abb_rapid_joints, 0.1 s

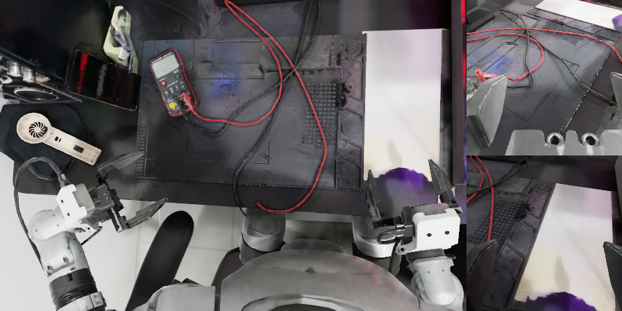R joints 53 -18 14 -46 7 2 2, 180 -139 115, 95 17 -25, 19 -98 2, 84. L joints 34 59 35 7 -52 -7 -89, 162 256 159, 49 -84 -24, -86 -51 2, 83. Camera 151 4 708, 9 20 -98, 2 -98 -20
T_ROB_R: MoveAbsJ [53.5,-18.1,13.7,-45.7,6.8,1.6,2.2], vmax, fine, tool0;
T_ROB_R: g_MoveTo 84.0;
T_ROB_L: MoveAbsJ [33.9,59.4,34.6,6.8,-51.8,-6.6,-89.2], vmax, fine, tool0;
T_ROB_L: g_MoveTo 82.8;

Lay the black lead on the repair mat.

T_ROB_L: MoveAbsJ [35.1,59.4,34.7,4.9,-51.3,-5.9,-87.3], vmax, fine, tool0;
T_ROB_L: g_MoveTo 83.0;
